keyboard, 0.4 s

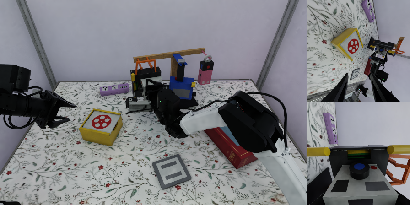R -29 485 658, -37 -3 93, 2 -100 -3, 70. L -287 448 475, 53 67 52, 46 -74 49, 49. Camera 647, -1 65 76, 100 1 0

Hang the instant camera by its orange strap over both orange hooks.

R> d1 f1 x14
